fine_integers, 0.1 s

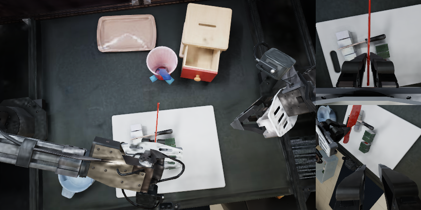R -82 -186 256, -5 59 -80, 43 -71 -56, 20. L -106 9 126, 25 -9 -96, -19 -98 4, 6. Camera -111 -7 714, 19 -1 -98, -12 -99 -1
-8170,-18631,25570,-24403,-5711,-1166,2015,-10619,903,12617,30369,-2892,3969,602

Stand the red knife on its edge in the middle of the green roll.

-7807,-18326,25077,-24492,-5715,-1423,1952,-11730,950,11726,30244,-5935,3387,0
